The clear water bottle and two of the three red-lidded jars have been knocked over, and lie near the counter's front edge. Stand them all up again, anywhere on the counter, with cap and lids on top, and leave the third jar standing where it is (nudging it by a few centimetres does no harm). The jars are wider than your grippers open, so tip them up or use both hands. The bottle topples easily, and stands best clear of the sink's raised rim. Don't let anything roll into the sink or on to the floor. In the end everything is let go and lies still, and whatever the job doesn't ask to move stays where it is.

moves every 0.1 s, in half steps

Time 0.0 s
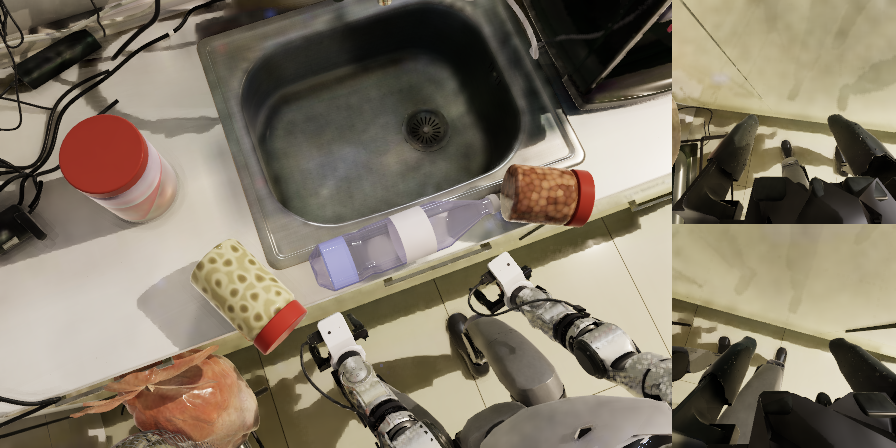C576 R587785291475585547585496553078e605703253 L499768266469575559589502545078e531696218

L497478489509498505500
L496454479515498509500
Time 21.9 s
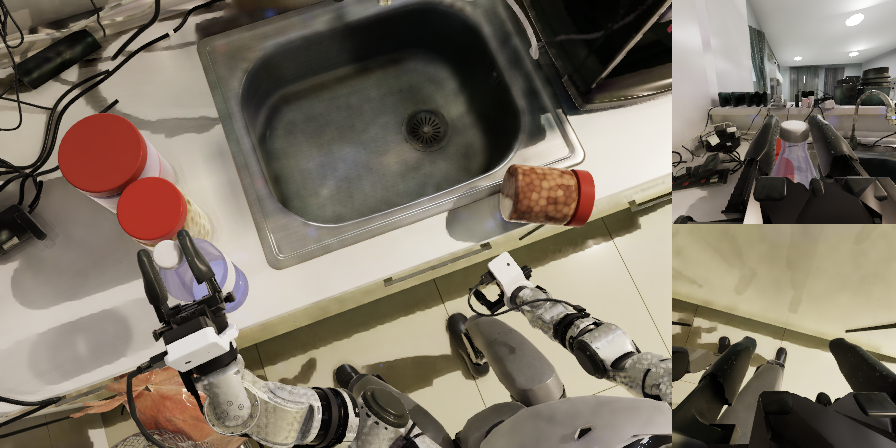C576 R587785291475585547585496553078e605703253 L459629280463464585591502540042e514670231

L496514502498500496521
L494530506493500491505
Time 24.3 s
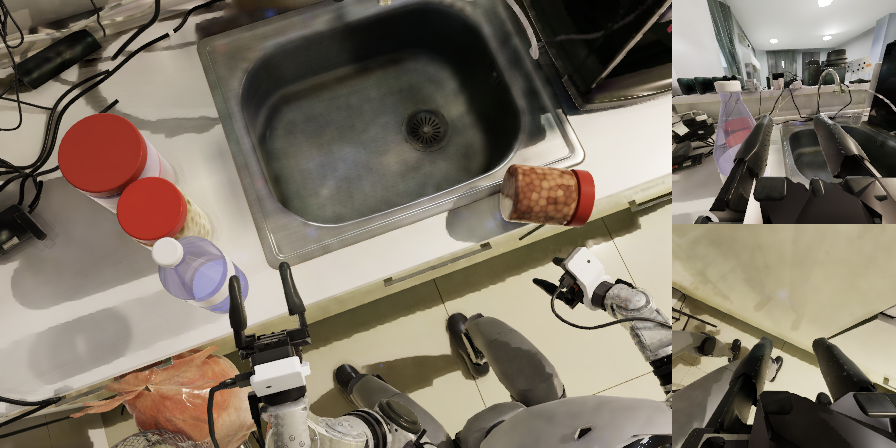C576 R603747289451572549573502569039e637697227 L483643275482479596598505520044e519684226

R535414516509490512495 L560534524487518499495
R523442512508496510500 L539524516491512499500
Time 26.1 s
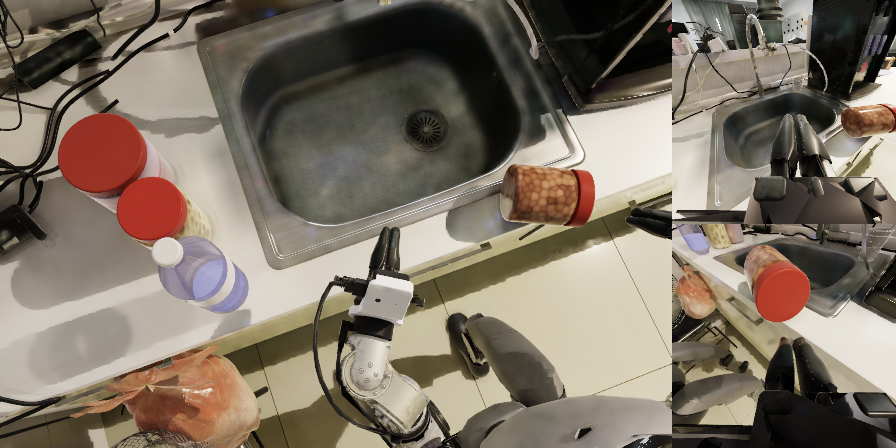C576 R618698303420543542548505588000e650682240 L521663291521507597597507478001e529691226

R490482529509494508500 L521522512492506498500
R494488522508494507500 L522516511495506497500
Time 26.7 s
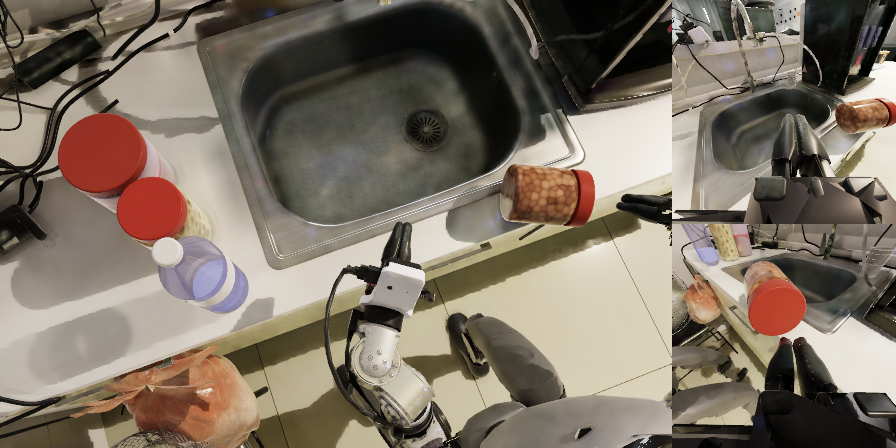C576 R614697308415536538543504590000e649683246 L526667294526512596596506473000e530691226

R500488516506498501500e503486511 L510510506497504498500
R502488513506498501500e507484509 L509508505
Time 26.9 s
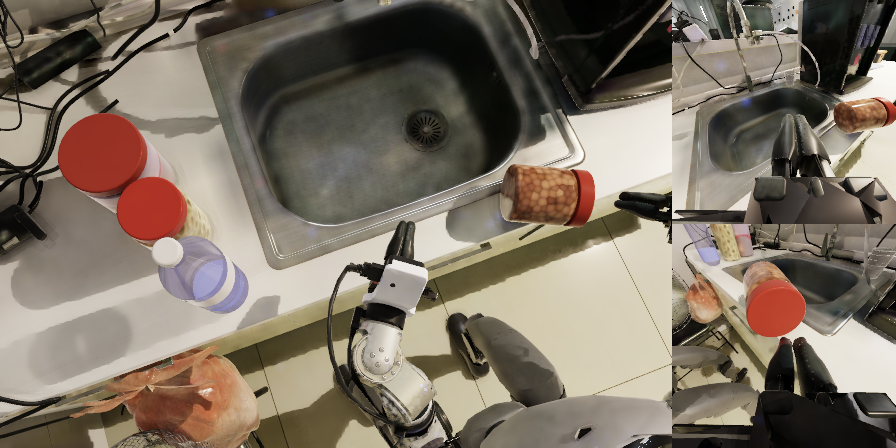C576 R614697309415536537542504591000e648683247 L527667294527512596596506472000e530691226

R504486509505500503500 L502506504
R506488506 L499504502
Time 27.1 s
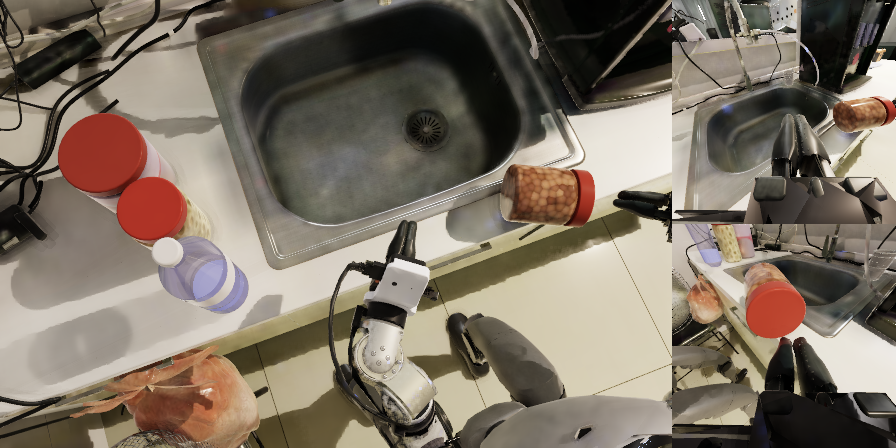C576 R613697309414535537541504591000e649682247 L527667294528513595596506472000e530691226

R506486506 L497504501
R506486506
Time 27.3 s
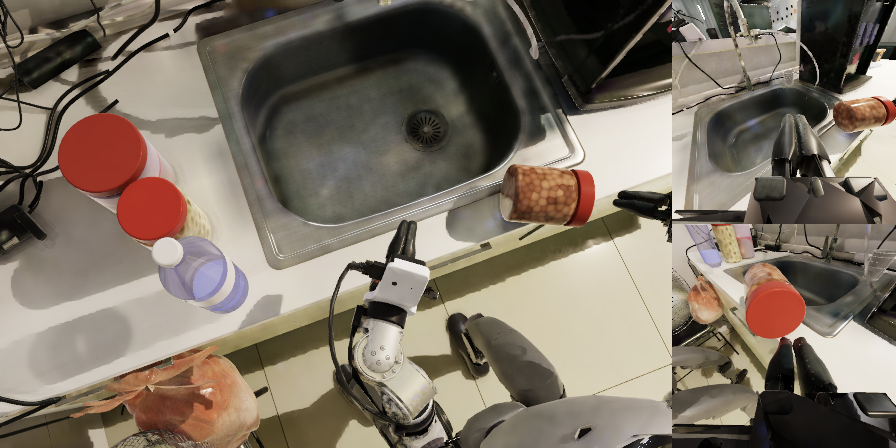C576 R613697309414535537541504591000e649682247 L527667294528513595596506471000e530691226

R507486504
R507488504
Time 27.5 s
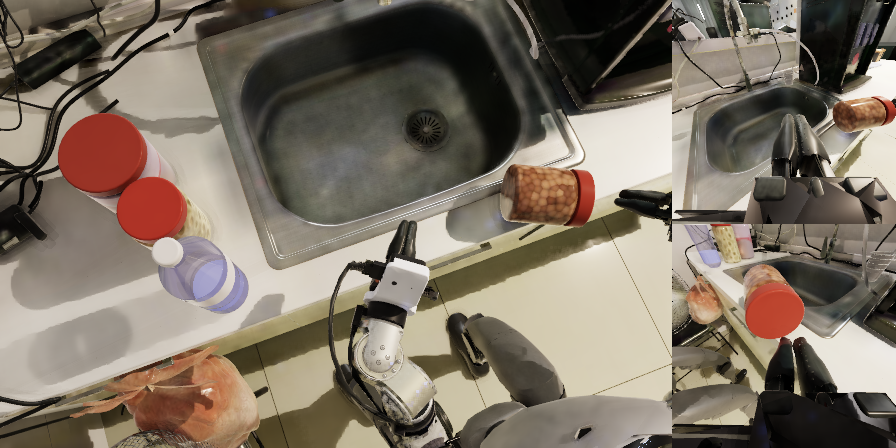C576 R613696309414535537541504591000e649681247 L527668294528513595596506471000e530691226

R505492503
R502496501
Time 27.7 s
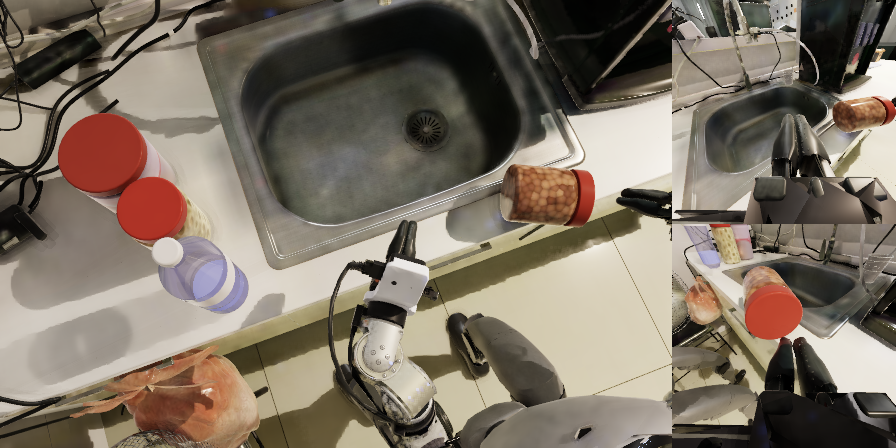C576 R614696310414534538541503591000e649681247 L527668294528513595596505471000e530691226

hold
hold
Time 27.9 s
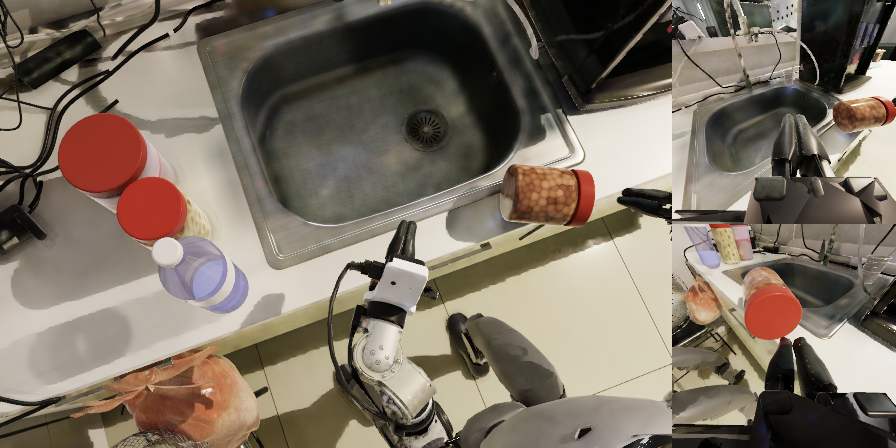C576 R614695310414534538542503591000e649681247 L527668294528513595596505472000e530691226

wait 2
L505500503e499498502
L520502514498506503500e498496503
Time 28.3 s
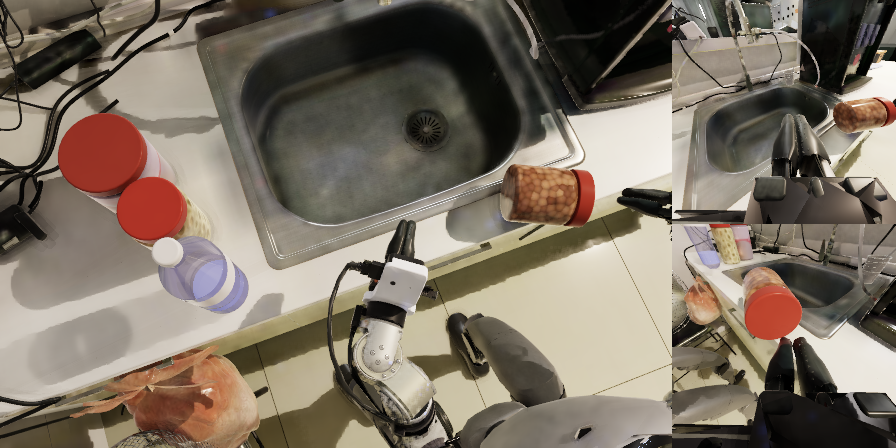C576 R614695310414534538542503591000e649681247 L527668295527513595596505472000e530691226

L540506526498514508500e496492507
L564510538498522511500e492490509
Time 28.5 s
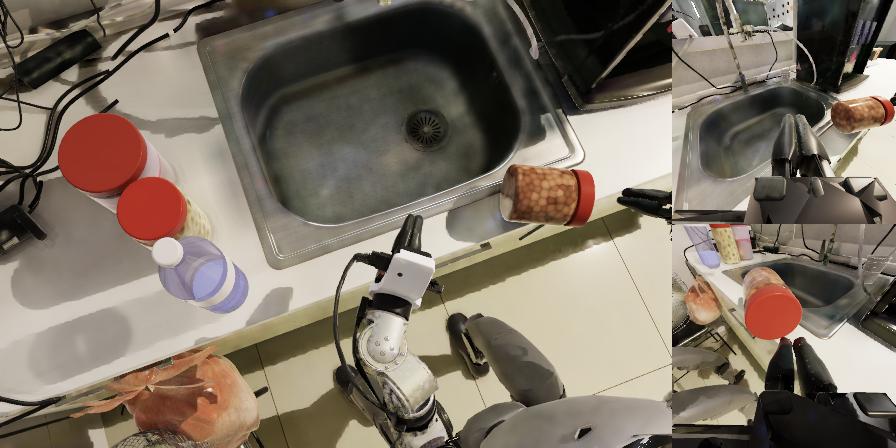C576 R614695310414534538542503591000e649681247 L531669297531514594594506468000e530690227

L578514544499526513500e489488510
L589520546498528511500e488484512
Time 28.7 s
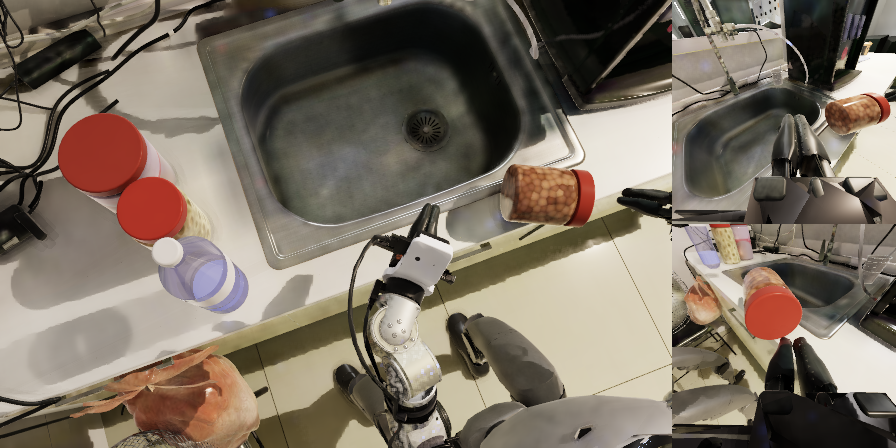C576 R614695310414534538542503591000e649681247 L538670301538516591591510460000e529689228

L594528546498526508500e490484513
L589536541496522502500e490482513
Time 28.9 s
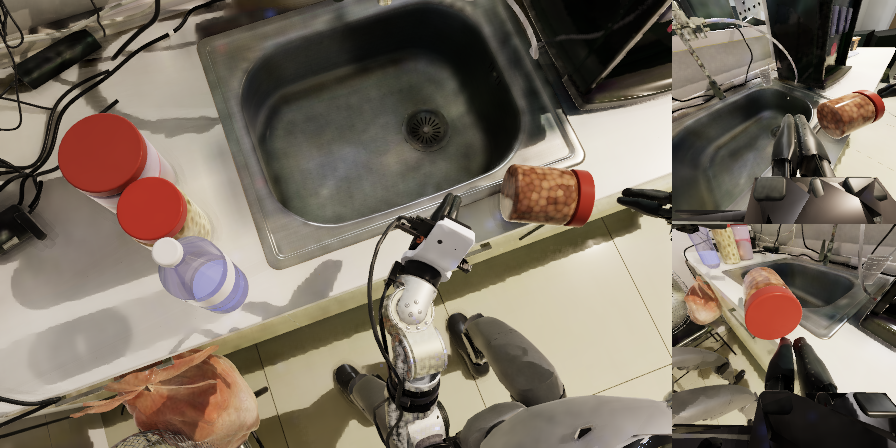C576 R614695310414534538542503591000e649681247 L546673306544518588588511453000e528688229

L581544536494516499500e488482512
L567548533491508495500e488482512
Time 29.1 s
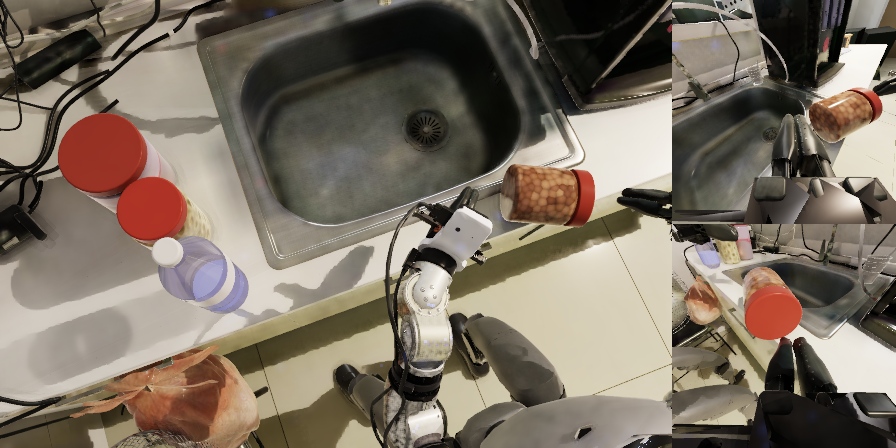C576 R614695310414534538542503591000e649681247 L553678309548520585586509449000e527686230

L548550529488500493500e490482513
L531548526486496492500e493484512
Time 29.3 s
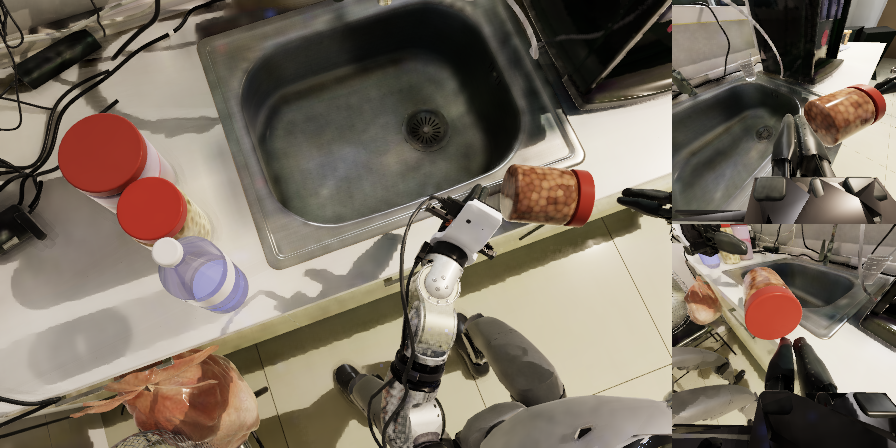C576 R614695310414534538542503591000e649681247 L558683311549523584586505449000e527685231

L513542522488492493500e492486509
L503532518491490495500e493488508
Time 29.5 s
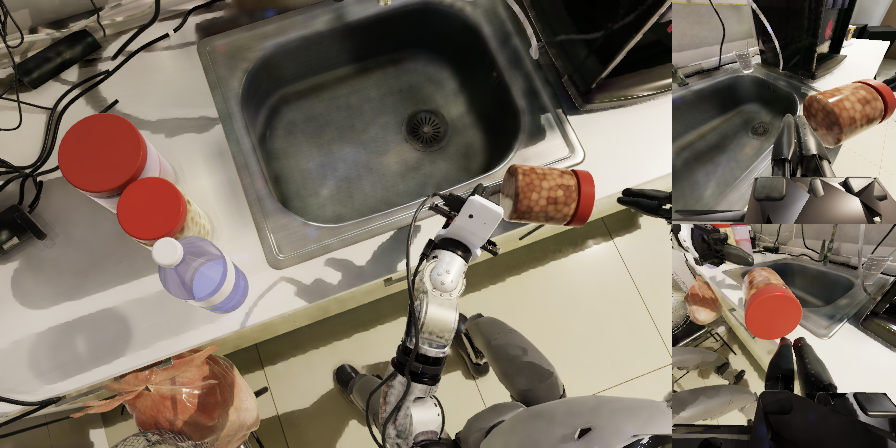C576 R614695310414534538542503591000e649681247 L559688313547526584587502451000e526684232

L497516512495492497500e495492504
L496502507e498494503
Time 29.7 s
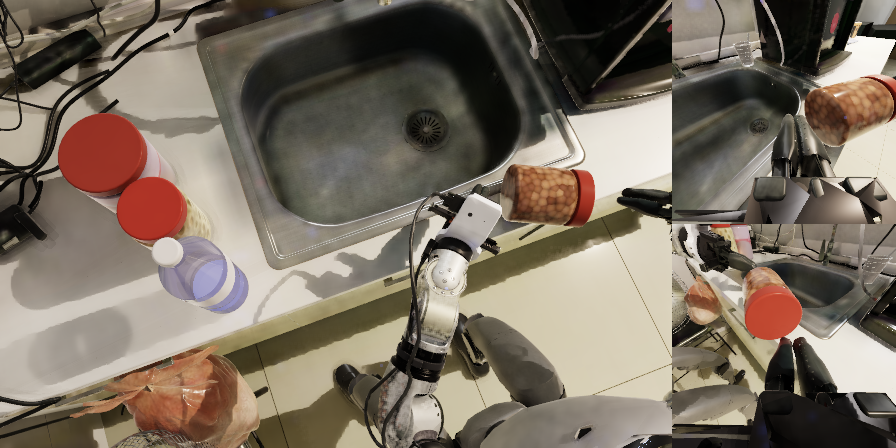C576 R614695310414534538542503591000e649681247 L559690313546527585588500452000e526683232

L492492505
L495486504
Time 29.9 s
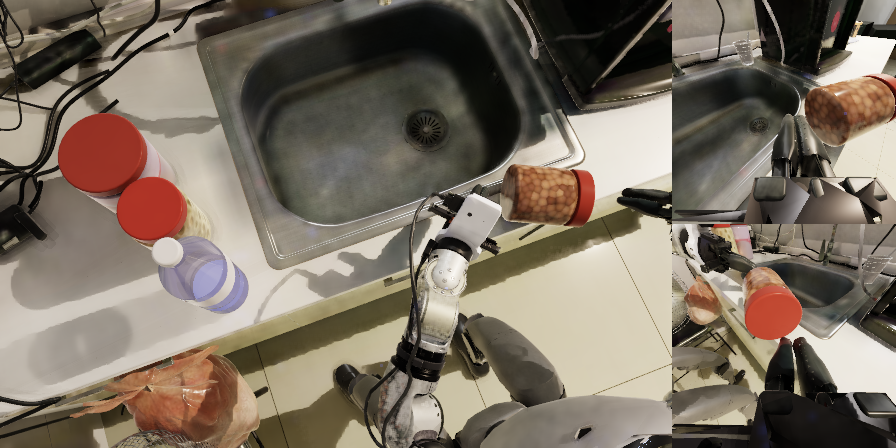C576 R614695310414534538542503591000e649681247 L559690313546528585588499453000e526683232

L492486505
L492486505
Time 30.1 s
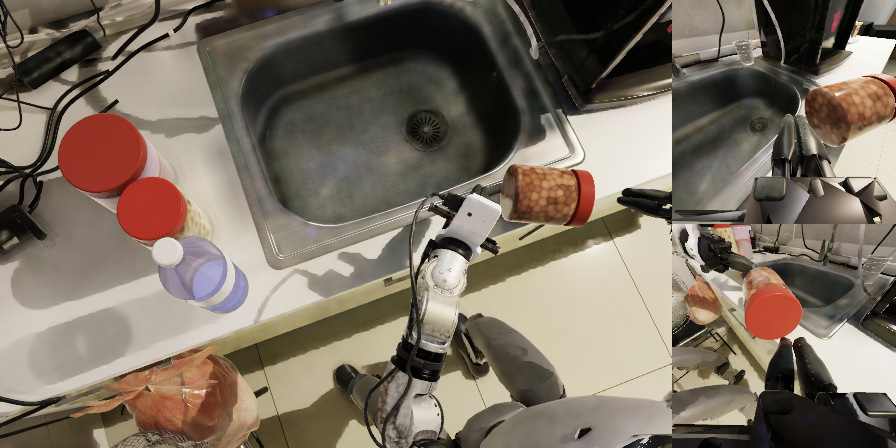C576 R614695310414534538542503591000e649681247 L559690313546528585588499453000e526683232

L494486506
L495490504
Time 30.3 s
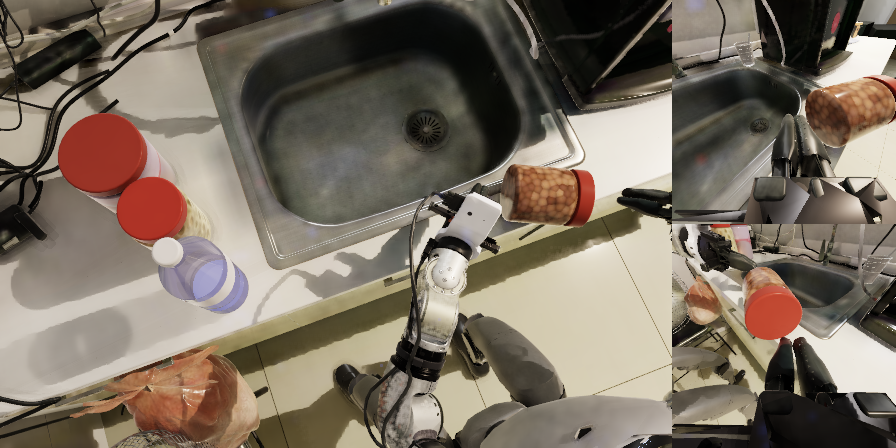C576 R614695310414534538542503591000e649681247 L559690314546527585588500453000e526683232

L496492502
L497494501
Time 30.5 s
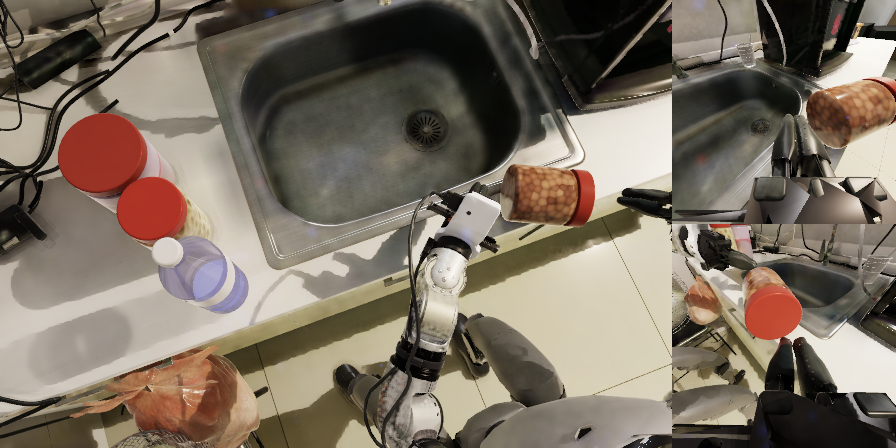C576 R614695310414534538542503591000e649681247 L559689314545527585588500453000e526683232

L497496501
hold
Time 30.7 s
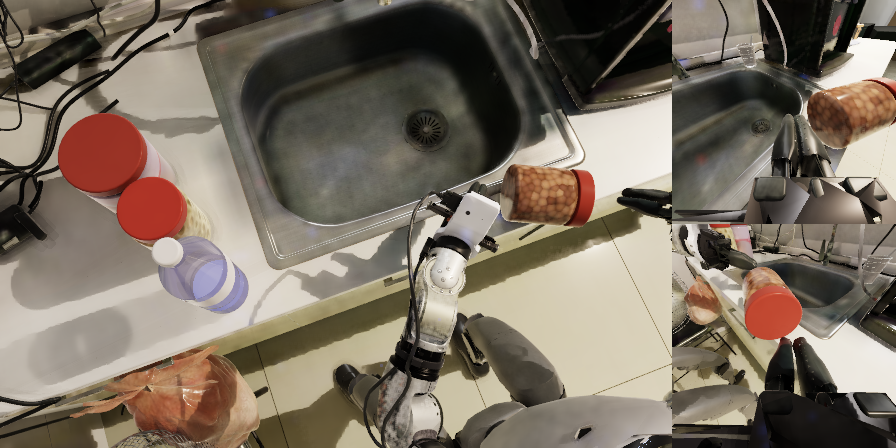C576 R614695310414534538542503591000e649681247 L558689314545526585588500453000e526683232

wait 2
R477496500 L521514503
R453494500 L542528508
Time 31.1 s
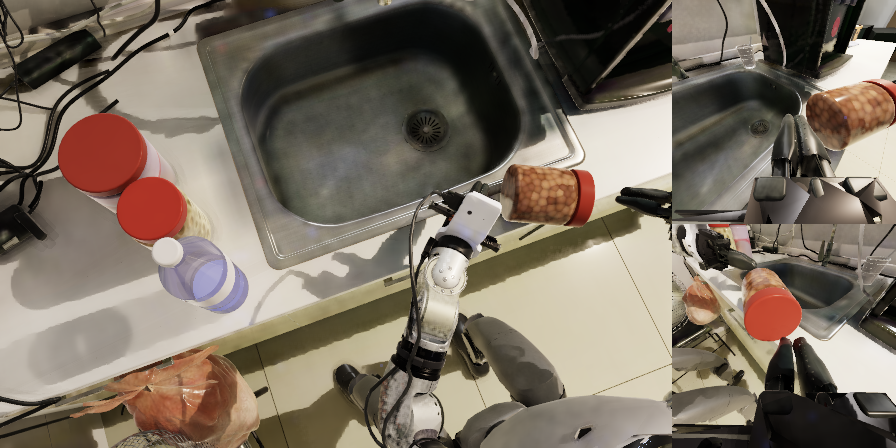C576 R612695310414534539542502591000e649681247 L560689314546525585588499453000e527683233

R443496499 L549538508
R445498498 L545540506
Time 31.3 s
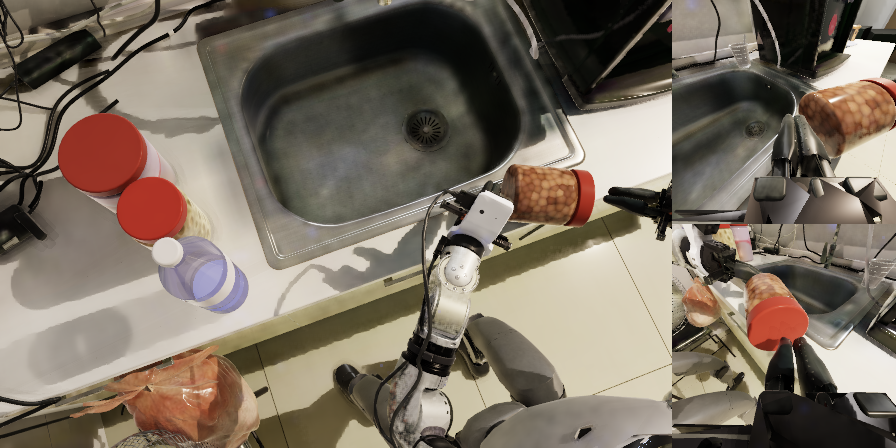C576 R608694310414534539542502591000e649682247 L564691315546525585588499453000e529684233

R456500500 L537528501
R463500499 L533518499
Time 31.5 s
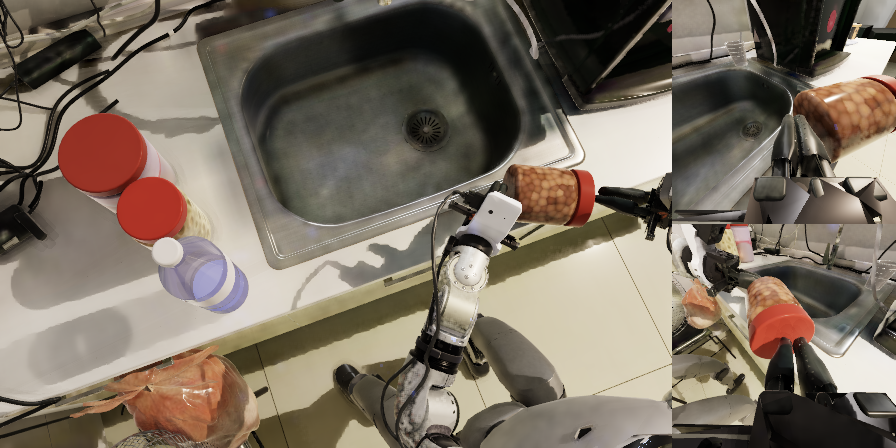C576 R604694310414534539542502591000e648682248 L568693316545525585588499453000e532685234

R470500499 L536508494
R474498496 L546504490
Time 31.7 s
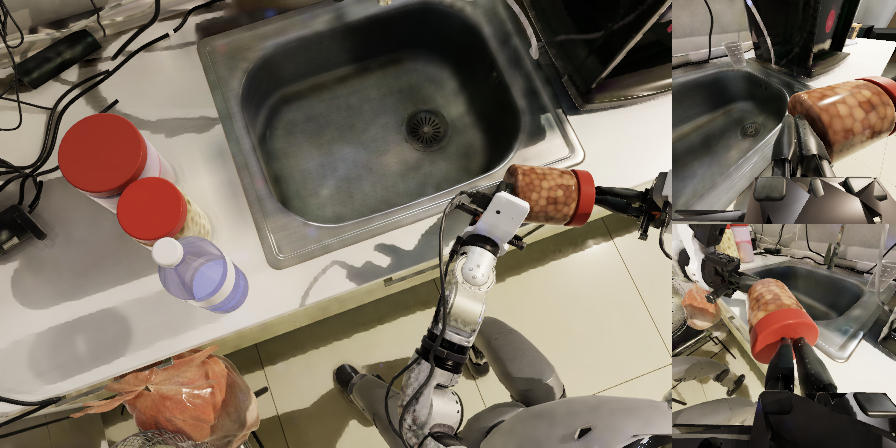C576 R602694310415534539543502590000e648683249 L570693316544526586589500455000e533685234

R478496494 L550500486
R477492488 L560496482
